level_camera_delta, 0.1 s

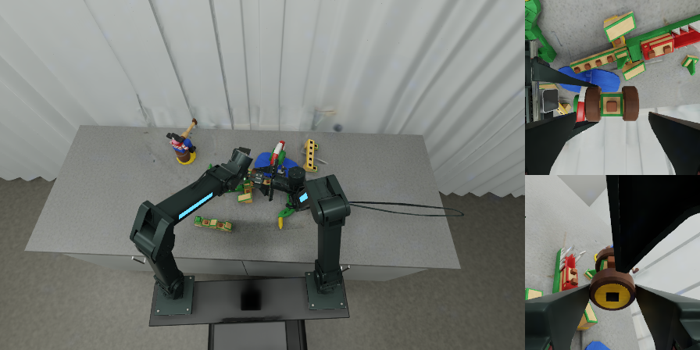R -35 938 488, -89 20 41, 14 -74 66, 51. L -74 901 470, 16 85 51, -97 2 26, 85. Camera 1137, -1 89 46, 100 1 0

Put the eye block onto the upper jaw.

R500500500500500500485 L503512507500500499501
